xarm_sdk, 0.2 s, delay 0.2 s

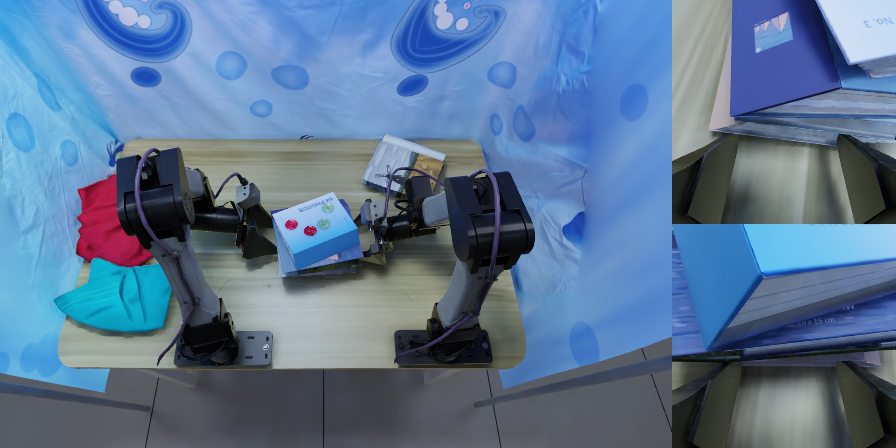R 246 -50 25, -4 95 -32, 99 8 12, 78. L 260 141 31, 5 -95 -30, -95 -14 29, 82. Camera -165 0 880, 47 -1 -88, -1 -100 0
right.set_servo_cartesian([246.2, -50.2, 24.9, 159.0, -69.8, 114.4])
right.set_gripper_position(759)
left.set_servo_cartesian([259.5, 140.6, 30.5, 135.3, -65.4, -39.7])
left.set_gripper_position(797)

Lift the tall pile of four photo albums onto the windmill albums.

right.set_servo_cartesian([234.1, -38.3, 76.5, 141.8, -73.9, 134.2])
left.set_servo_cartesian([258.1, 119.0, 77.8, 117.7, -64.6, -23.4])
left.set_gripper_position(801)
